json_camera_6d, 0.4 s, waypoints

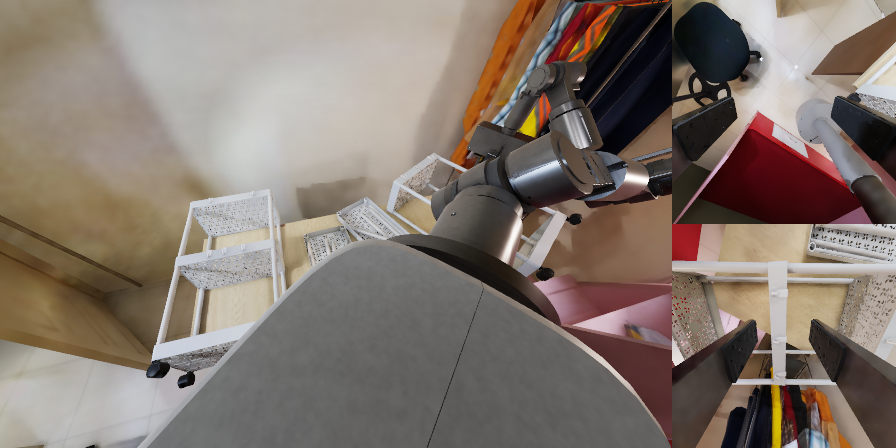R 514 -164 803, 1 64 77, -69 -55 47, 50. L -643 439 369, -3 61 79, 60 -62 50, 94. Base. Head -53 52. Camera 843, 0 -64 -77
{"right": {"position": [0.514, -0.164, 0.803], "rotation": [-0.723, 0.536, -0.436, -0.691, -0.553, 0.466], "gripper": 0.050}, "left": {"position": [-0.643, 0.439, 0.369], "rotation": [-0.803, -0.486, 0.346, 0.596, -0.625, 0.505], "gripper": 0.094}, "base": [0.000, 0.000, 0.000], "head": [-0.931, 0.900]}

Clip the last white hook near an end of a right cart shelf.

{"done": true}
